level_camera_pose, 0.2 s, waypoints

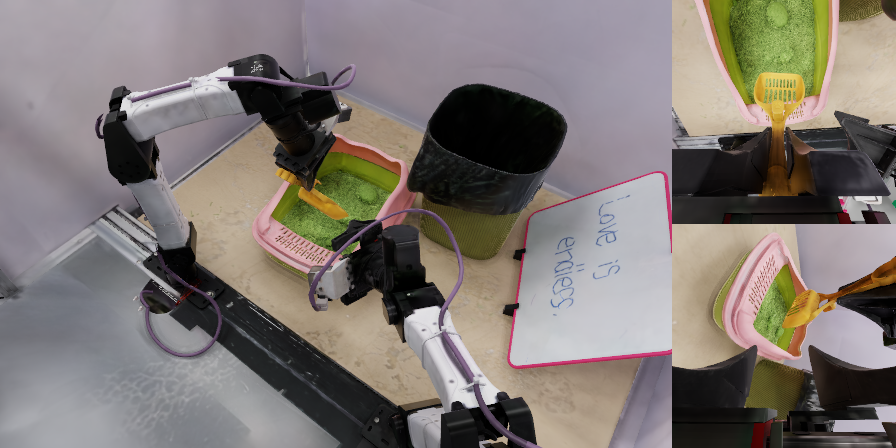R 34 753 563, -58 43 69, -14 -89 43, 77. L -61 687 670, 28 91 29, 77 -4 -63, 22. Camera 938, 0 78 63, 100 0 0
R508688391442543569486411543077 L485672417528591529577496437022

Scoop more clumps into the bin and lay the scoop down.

R509701385461566564471425559078 L487676416515598512583494445000
